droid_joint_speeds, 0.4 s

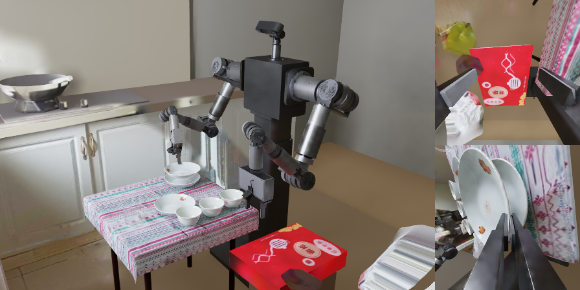R joints 110 -74 -85 -97 57 99 30, 412 -234 76, 24 64 -73, -25 -69 -68, 2. L joints -116 -87 105 -110 -13 135 -22, 451 429 118, -1 0 -100, 1 -100 0, 80. Camera 1328 1484 878, -52 -78 -34, -83 56 0

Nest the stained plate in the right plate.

[0.03, -0.01, -0.10, 0.03, -0.16, -0.02, 0.02, 1.00, 0.00, 0.00, 0.00, 0.00, 0.00, 0.00, 0.00, 0.00]
